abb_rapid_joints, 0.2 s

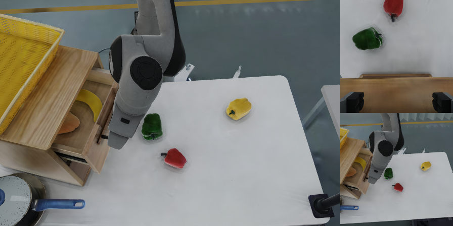R joints -9 17 4 -108 -23 118 -17, 592 -104 265, -11 -32 -94, 94 -35 1, 78. Camera 981 12 997, -48 2 -88, 9 100 -2
MoveAbsJ [-8.7,16.8,4.1,-108.3,-23.3,117.9,-16.9], vmax, fine, tool0;
g_MoveTo 78.0;

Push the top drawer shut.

MoveAbsJ [-11.5,13.1,2.4,-112.8,-23.4,119.8,-21.3], vmax, fine, tool0;
